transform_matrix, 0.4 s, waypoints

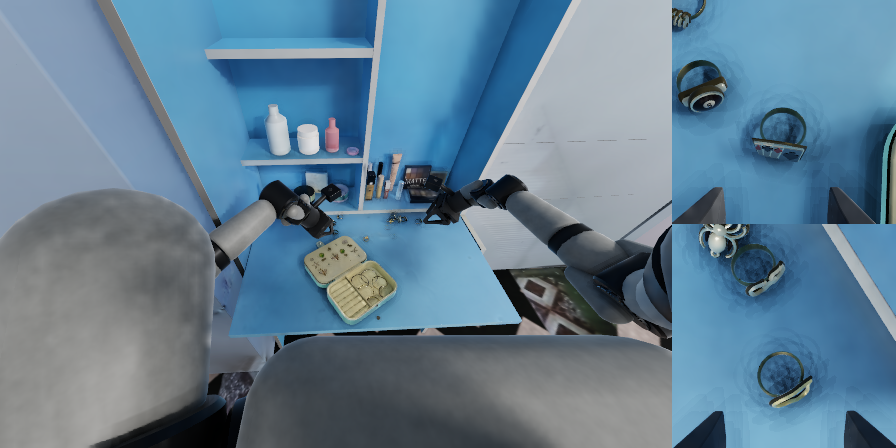R 605 -237 37, 27 51 -82, 89 -46 0, 40. L 550 86 43, 35 -45 -82, -78 -63 1, 34. Base. Camera 62 61 563, 70 0 -72, 0 -100 0
right matrix: 0.377 0.888 0.265 0.605 0.729 -0.461 0.506 -0.237 0.571 0.003 -0.821 0.037; gripper: 0.040
left matrix: 0.521 -0.779 0.348 0.550 -0.638 -0.627 -0.447 0.086 0.567 0.011 -0.824 0.043; gripper: 0.034
base: 0.000 0.000 0.000

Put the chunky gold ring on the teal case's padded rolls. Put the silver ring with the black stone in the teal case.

right matrix: 0.373 0.891 0.260 0.606 0.734 -0.454 0.505 -0.237 0.568 0.002 -0.823 0.035; gripper: 0.036
left matrix: 0.514 -0.783 0.352 0.552 -0.642 -0.622 -0.448 0.083 0.570 0.004 -0.822 0.042
